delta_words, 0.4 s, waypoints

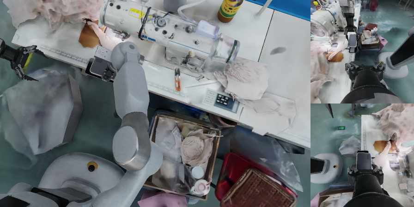R -209 1155 321, -37 92 14, 33 0 94, 77. L -446 1080 296, 56 80 -20, -34 0 -94, 96. Camera 1211, 0 99 15, 100 0 0

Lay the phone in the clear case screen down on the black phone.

R left 28 down 24 away 6 tipleft 1 close 41 L right 0 tipaway 0 open 1
